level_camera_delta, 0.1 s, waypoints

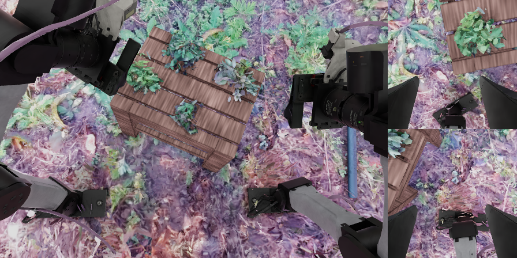R 272 547 199, -10 83 54, 99 5 11, 87. L -140 505 262, 28 84 46, 83 3 -55, 79. Camera 850, 6 96 27, 100 -6 0

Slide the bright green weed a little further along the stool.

R500500500500500500501 L544495503501519497501
